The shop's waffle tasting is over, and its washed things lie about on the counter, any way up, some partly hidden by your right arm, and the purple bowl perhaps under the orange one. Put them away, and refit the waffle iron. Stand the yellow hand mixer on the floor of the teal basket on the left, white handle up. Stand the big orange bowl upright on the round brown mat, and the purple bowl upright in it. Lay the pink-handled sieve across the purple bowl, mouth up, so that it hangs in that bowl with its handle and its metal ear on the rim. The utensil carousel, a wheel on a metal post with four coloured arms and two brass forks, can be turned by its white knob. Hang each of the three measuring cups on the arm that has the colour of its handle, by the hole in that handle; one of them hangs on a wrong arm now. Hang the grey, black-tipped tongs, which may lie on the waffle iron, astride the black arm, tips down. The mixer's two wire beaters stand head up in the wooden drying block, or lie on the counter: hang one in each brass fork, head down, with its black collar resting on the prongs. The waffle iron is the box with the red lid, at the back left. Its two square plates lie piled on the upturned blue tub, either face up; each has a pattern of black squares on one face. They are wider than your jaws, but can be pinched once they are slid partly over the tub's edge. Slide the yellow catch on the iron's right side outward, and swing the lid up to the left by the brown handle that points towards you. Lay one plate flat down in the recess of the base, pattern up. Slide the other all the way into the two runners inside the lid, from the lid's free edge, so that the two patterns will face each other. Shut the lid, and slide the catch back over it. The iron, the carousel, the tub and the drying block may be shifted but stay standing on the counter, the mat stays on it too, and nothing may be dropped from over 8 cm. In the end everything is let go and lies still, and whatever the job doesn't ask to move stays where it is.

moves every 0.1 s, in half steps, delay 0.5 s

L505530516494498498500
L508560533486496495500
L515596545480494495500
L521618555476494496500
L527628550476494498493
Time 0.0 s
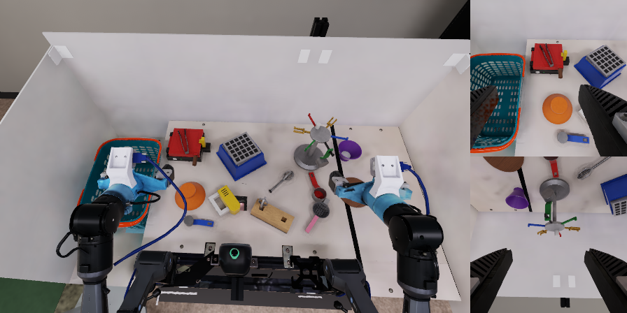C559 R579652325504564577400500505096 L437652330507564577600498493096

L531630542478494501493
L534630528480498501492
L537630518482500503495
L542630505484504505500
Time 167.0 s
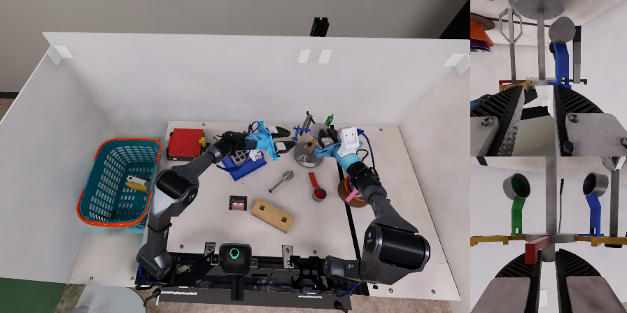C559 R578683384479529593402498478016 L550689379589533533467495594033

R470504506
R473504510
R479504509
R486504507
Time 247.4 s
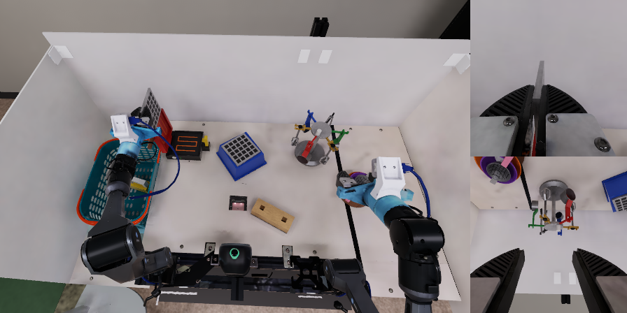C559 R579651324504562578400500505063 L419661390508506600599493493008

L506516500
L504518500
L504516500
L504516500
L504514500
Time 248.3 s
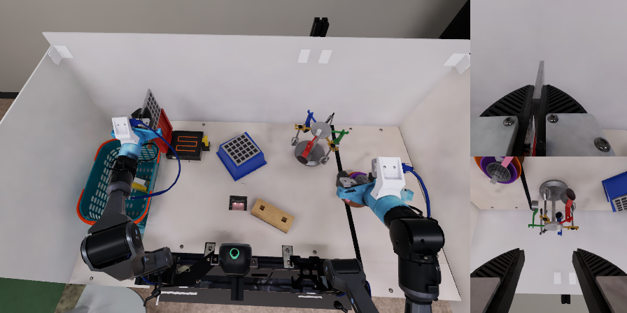C559 R579651324504562578400500505063 L419663391507505600600493493008

L502512500
L502512500
L502512500
L502510500
L502510500
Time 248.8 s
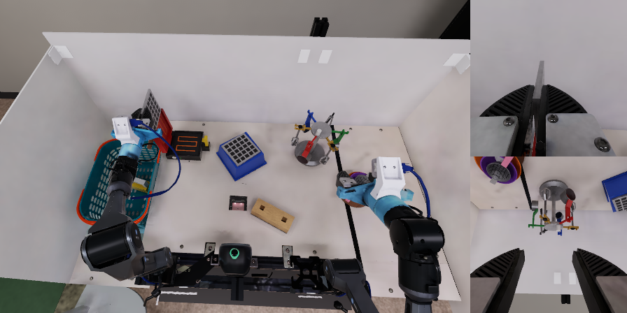C559 R579651324504562578400500505063 L419663391507504600600494493008

L502510500
L502510500
L502510500
L502508500
L500508500
L500508500
L500508500
L500508500
L500506500
L498484500
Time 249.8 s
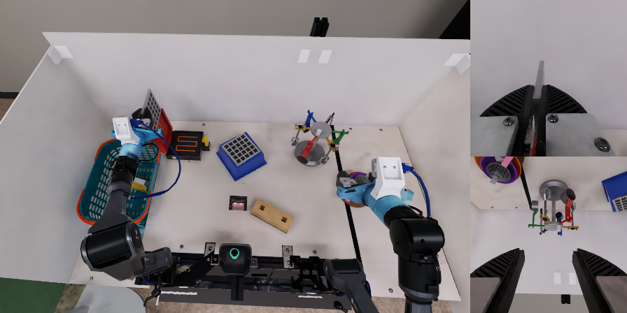C559 R579651324504562578400500505063 L419663391507504600600494493008

L496462500510502503493
L498462500512502503493
L498464500510502501493
L500466500510502501493
L500470500510500501493
L502478500508500501493
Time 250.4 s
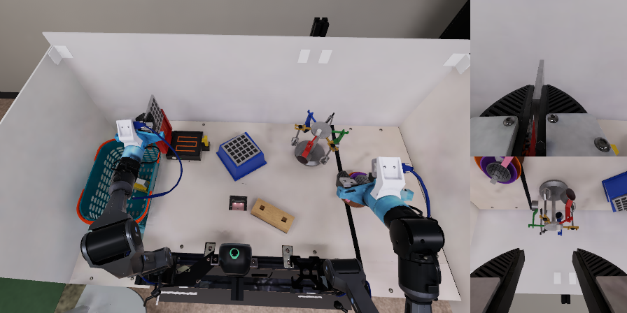C559 R579651324504562578400500505063 L420669391507511599600493493008

L500484500
L498490500
L498492500
L500496500
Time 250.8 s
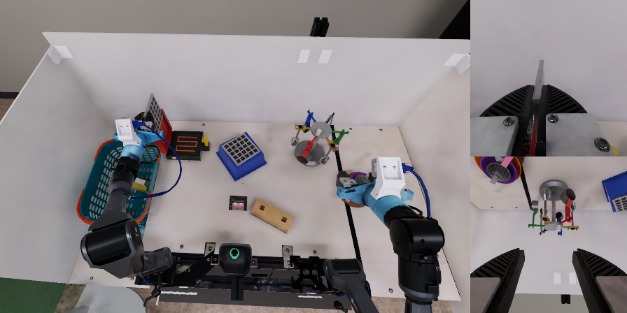C559 R579651324504562578400500505063 L420667391508509599599493493008

hold
hold
hold
hold
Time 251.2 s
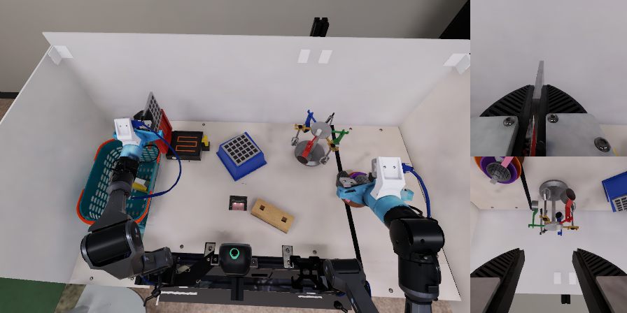C559 R579651324504562578400500505063 L420666391508507599599493493008

hold
L502516500
L502528500
L504542500
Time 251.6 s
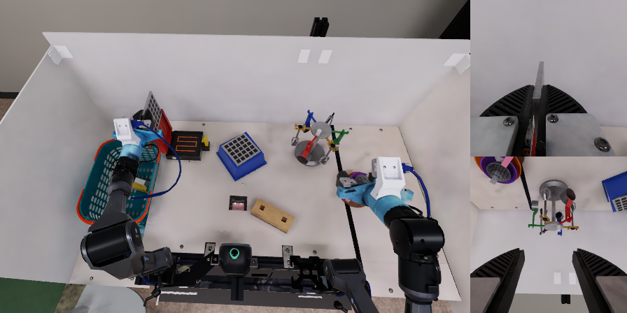C559 R579651324504562578400500505063 L419665391508506600600493493008

L504556502
L506566502494502500493
L506572502492502499493
L506572502492500498493
L506568500492500498493
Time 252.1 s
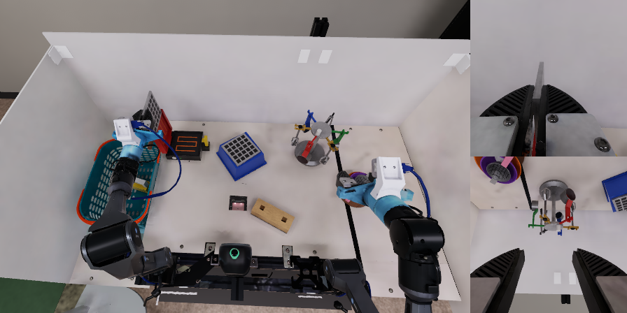C559 R579651324504562578400500505063 L419665390507503600600494493008

L506564500492500498493
L506560500492500499493
L506556500492500499493
L506548498492502499493
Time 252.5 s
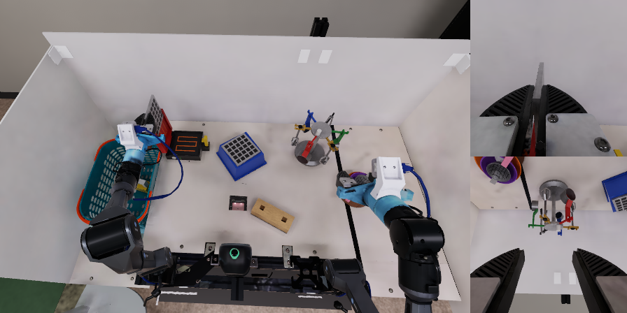C559 R579651324504562578400500505063 L420671391508503600600495492008

L506552500490502499493
L506556500490502497493
L506554498490502497493
L506552498490500497493
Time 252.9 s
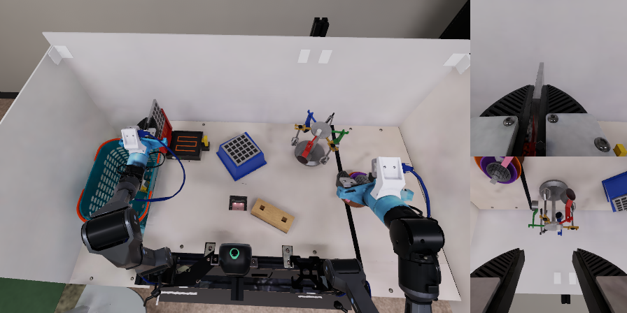C559 R579651324504562578400500505063 L420676391507502600600494493008

L504548498490500497493
L504540496492500499493
L504536496492502499493
L504534498492502499493
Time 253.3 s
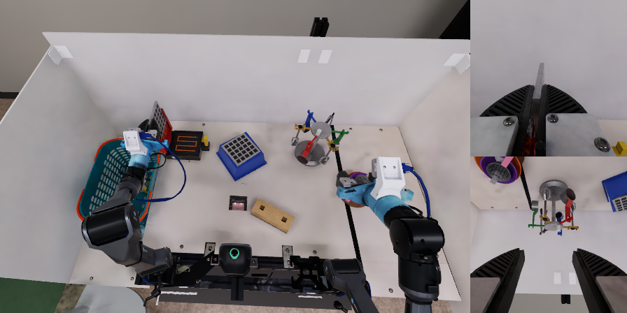C559 R579651324504562578400500505063 L420679391508502600600495493008

L504534498492502499493
L504534496492502499493
L504534496490502499493
L504530498492500499493
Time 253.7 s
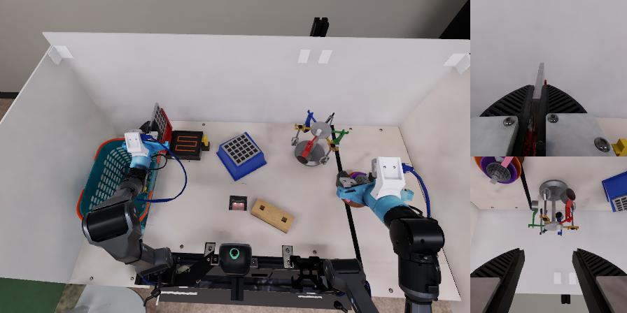C559 R579651324504562578400500505063 L421681391507502600600494493008

L502518498
L504516498
L502512498
L502510498
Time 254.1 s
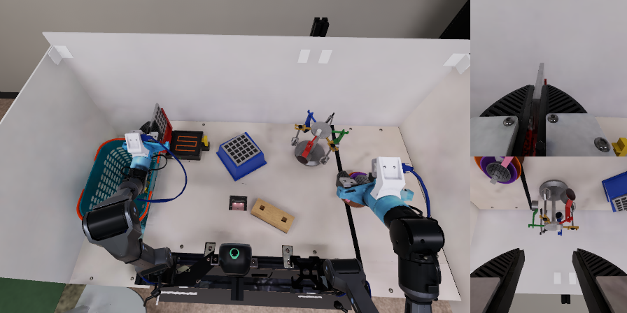C559 R579651324504562578400500505063 L421682391507503600600494493008

L502510498
L502510498
L502508498
L502506498
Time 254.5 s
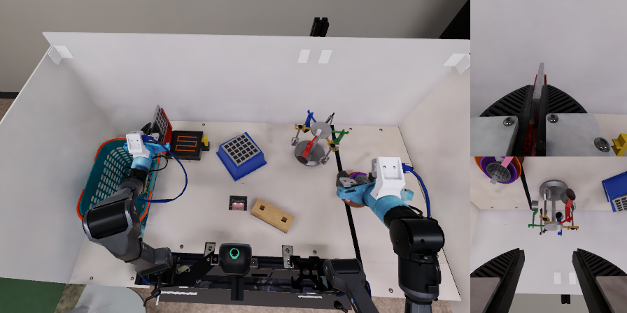C559 R579651324504562578400500505063 L421684391508504600600494493008

L500504500
L500504500
hold
L500502500498500500514
L500502500498500500513
L500500500500502500509
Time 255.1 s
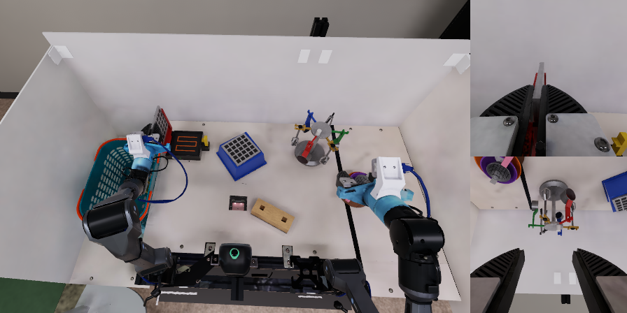C559 R579651324504562578400500505063 L421684391507505600600494493008

L500492502
L498492502
L498492502
L493492480
L491492459502498500500
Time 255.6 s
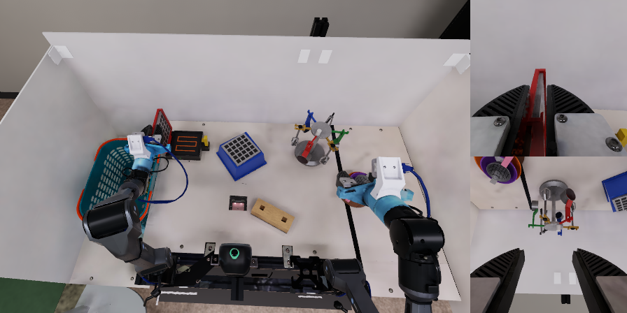C559 R579651324504562578400500505063 L421686390507507599600494493019

L491492445
L496492442
L499490460
L501490480
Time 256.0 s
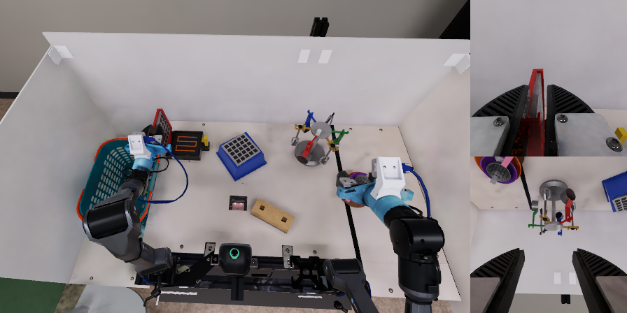C559 R579651324504562578400500505063 L422686390509507599599494492019

L501490492
L498490496
L498490496
L500490496
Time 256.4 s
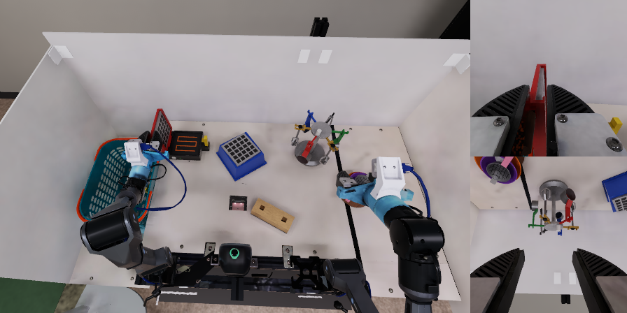C559 R579651324504562578400500505063 L421686382508507599600494493019

L500492496
L500496498
hold
hold
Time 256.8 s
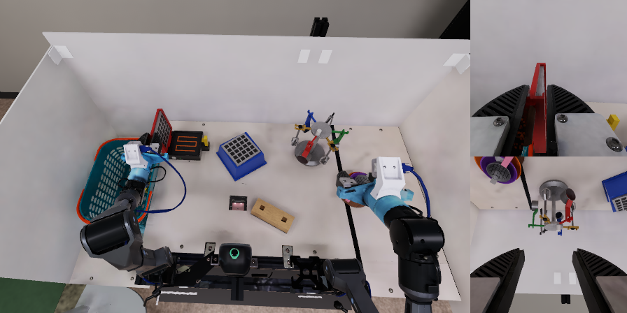C559 R579651324504562578400500505063 L421685381508507599600494493019

hold
L509492513489498509500
L519482523481494519500
L525486550470494526505
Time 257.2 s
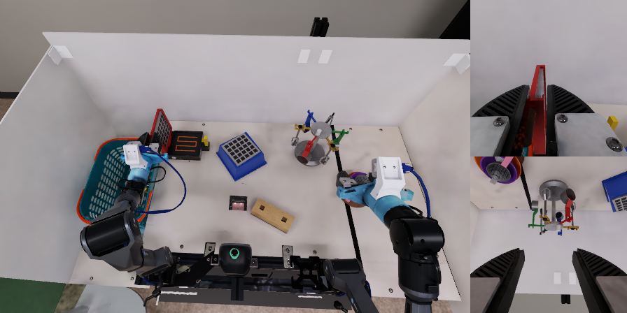C559 R579651324504562578400500505063 L421684381508506600600494492019

L526496570464492530505
L543514581458496527510
L561532582454502525508
L586550572451512521509
L605558559451518517506
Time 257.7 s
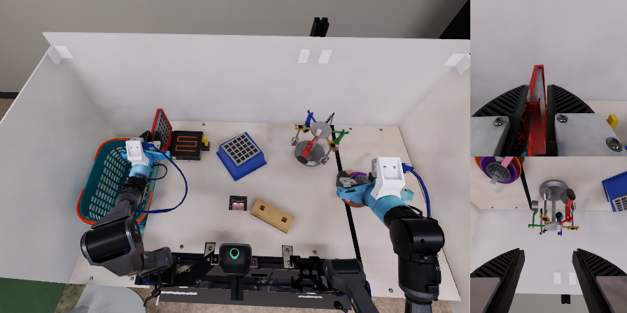C559 R579651324504562578400500505063 L423683383507512599600499493020

L620558542453522513508
L628556530455528513506
L635554513457534509508
L644550499460538505505
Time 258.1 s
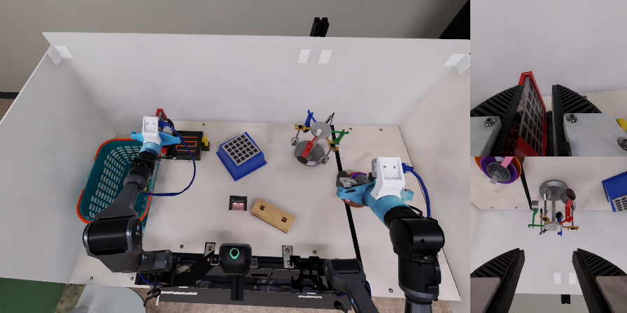C559 R579651324504562578400500505063 L431682396503533594599514491032

L647546487464538504506
L648542479466540506505
L646538471468542504506
L646534465470544504500
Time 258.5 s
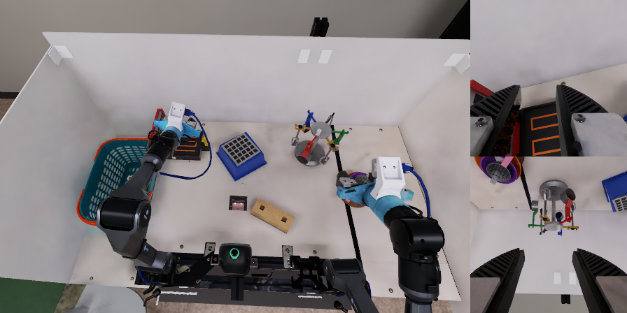C559 R579651324504562578400500505063 L450689404511555583595519475042

L647532461472544502500
L649530457472546502500
L647532463474544500500
L644534467476542500500
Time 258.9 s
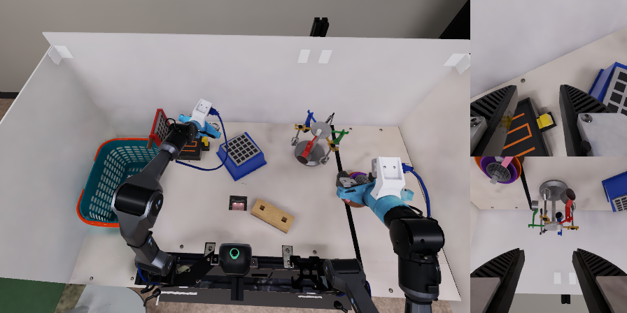C559 R579651324504562578400500505063 L473695403525570567587514452050

L624534472480536501500
L608534473484532501500
L568524478488522501500
L535514484492512499500
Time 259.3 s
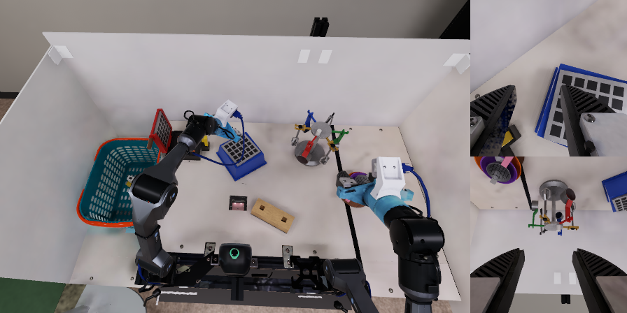C559 R579651324504562578400500505063 L496699399538578549573507432052

L515506487496506500500
L511502491
L511502491
L511502491
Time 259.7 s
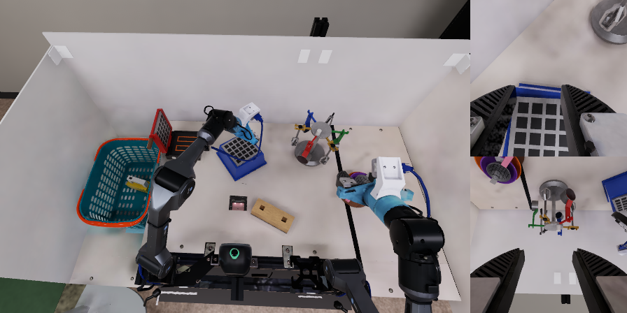C559 R579651324504562578400500505063 L515704397546582534559501419052

L508502493
L508502493
L504502496
L502502498
hold
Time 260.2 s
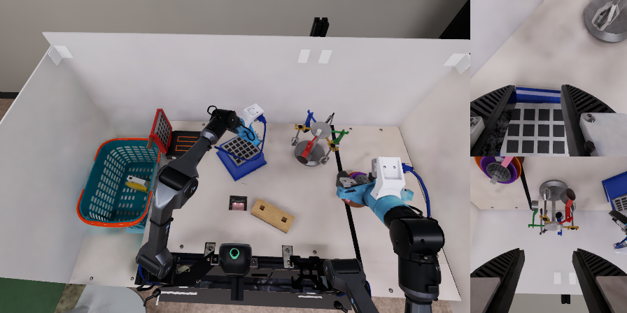C559 R579651324504562578400500505063 L517705396546583532557499418052

hold
hold
L500520500
L500540500
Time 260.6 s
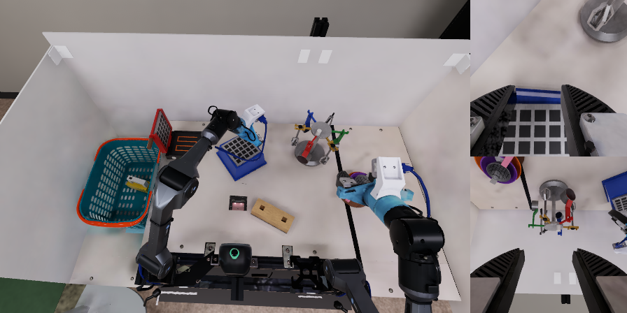C559 R579651324504562578400500505063 L518705395547583531556499417052

L498546502
L496542506
L496524506
L496510508
L486504501
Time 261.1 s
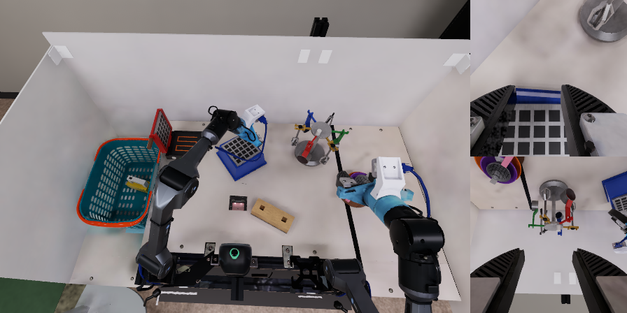C559 R579651324504562578400500505063 L518706395547583530556499417052

L478504495500500500500
L473502490
L469500484500504500500
L465500484
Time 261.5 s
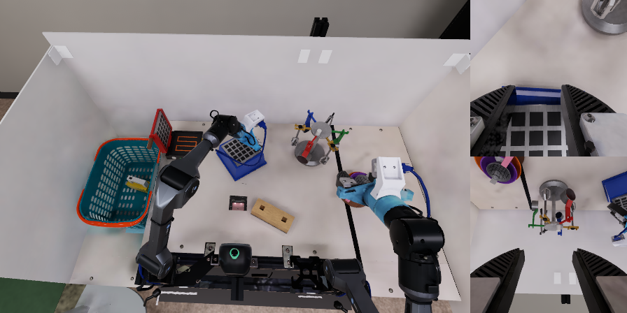C559 R579651324504562578400500505063 L518712394547583529555498417052

L463502484500504502500
L463502484500504502500
L463502484500506502500
L471502490
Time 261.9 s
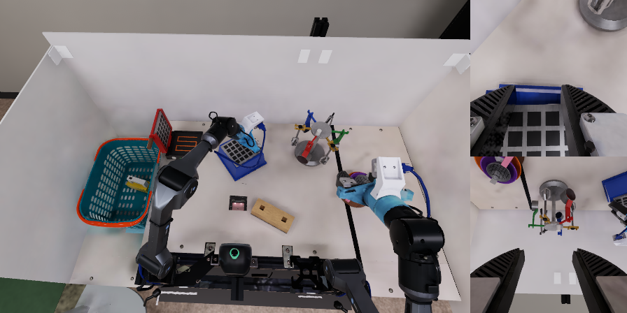C559 R579651324504562578400500505063 L517712392548583528554498416052

L480502495
L486502497
L486502499
L488502499
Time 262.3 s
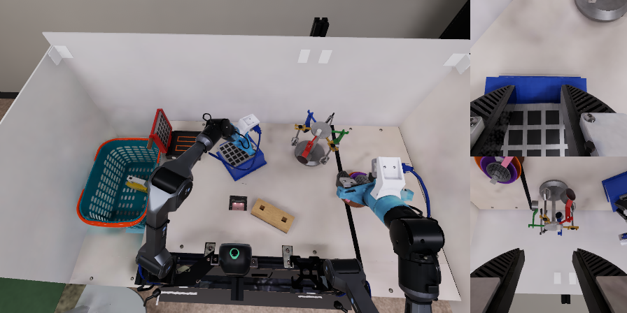C559 R579651324504562578400500505063 L513712389549583527551498414052

L488502499
L490502499
L492502501
L494502502
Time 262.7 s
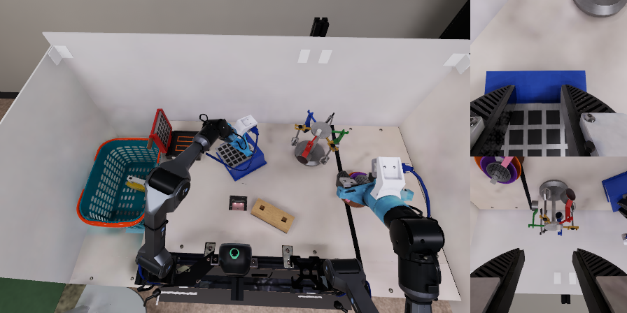C559 R579651324504562578400500505063 L512712388549583526549498413052

hold
hold
hold
hold
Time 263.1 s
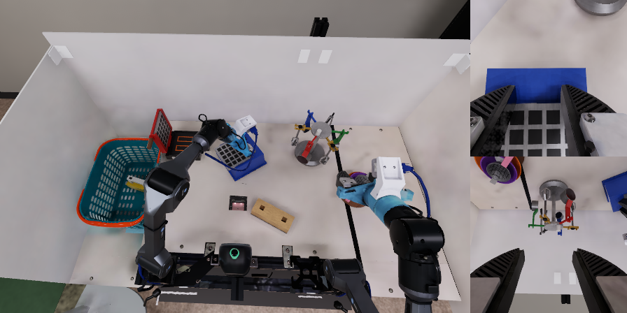C559 R579651324504562578400500505063 L511712388549583526549498413052

L506476500
L510452501
L473440510518502507500
L436436522533504512500
L404444522545506519500
L384452525553508525500
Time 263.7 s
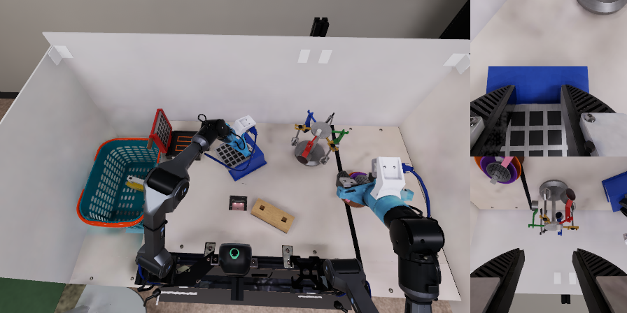C559 R579651324504562578400500505063 L510712388549583526550498413052

L379458514554510529500
L381460507556510532500
L388464503554510535495
L390470501552510537495
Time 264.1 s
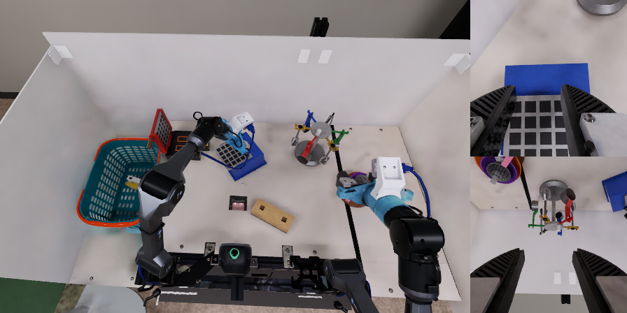C559 R579651324504562578400500505063 L505704389546583533548508413052

L395478505550510541493
L399484508547510543495
L413490513547510543494
L421494515547512545495
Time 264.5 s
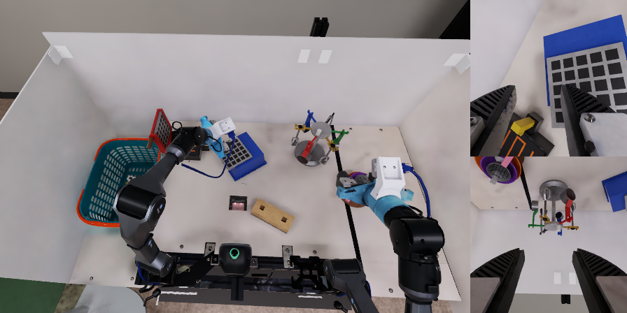C559 R579651324504562578400500505063 L484699389536577553539539417052

L441496516545516543493
L455498515544522541495
L485502509542532535494
L510508503540540529495
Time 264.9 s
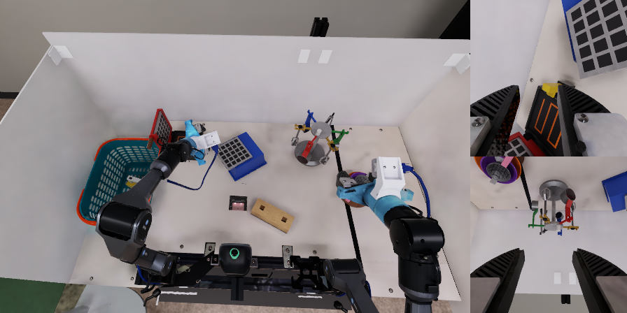C559 R579651324504562578400500505063 L466697388523568570522566428043

L541520489535546520494
L562532478529552514500
L581538457522558503500
L592538444516560495500
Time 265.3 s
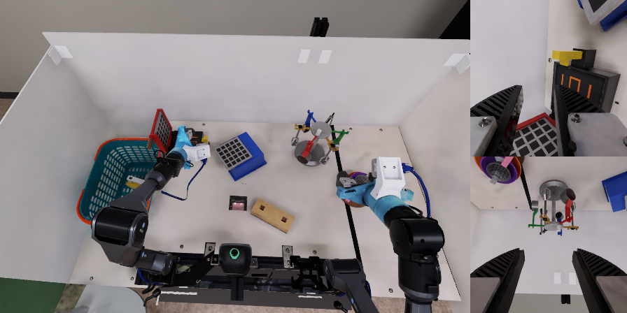C559 R579651324504562578400500505063 L455700389514555582497583445035

L595534428511558487500
L593528418505556480500
L581520419501548478500
L569512422497542478500
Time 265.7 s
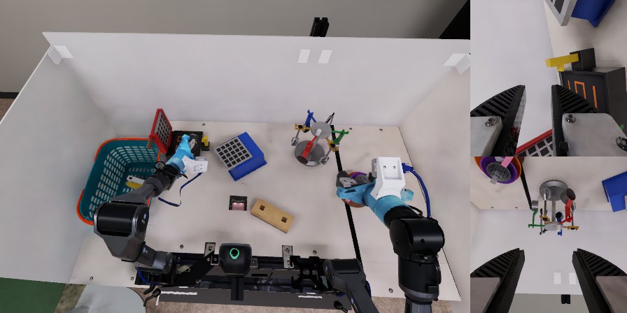C559 R579651324504562578400500505063 L460704387530542586475590464029

L543506451497526484500
L524502475497514490500
L510502493496506494500
L506502496496502494500
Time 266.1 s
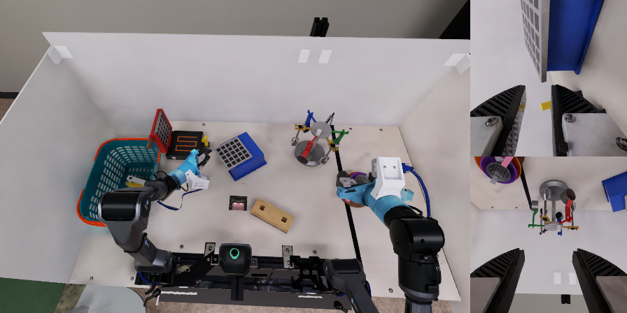C559 R579651324504562578400500505063 L473709375557535574471593479029

L506502498496502494500
L506502498
L506502498
hold
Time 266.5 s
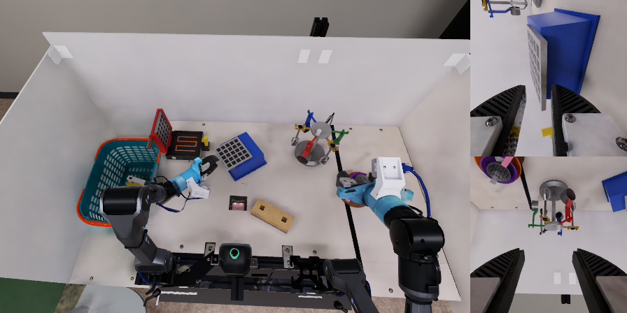C559 R579651324504562578400500505063 L479710368569531566474595483029

hold
hold
hold
L515504513
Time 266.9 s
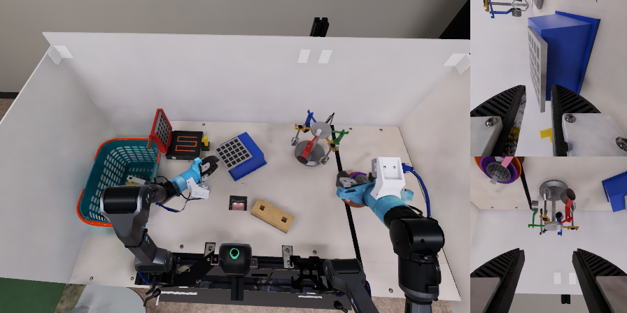C559 R579651324504562578400500505063 L480711367570530565476595482029

L531508524
L540510535
L538512540
L528512536
L518512529
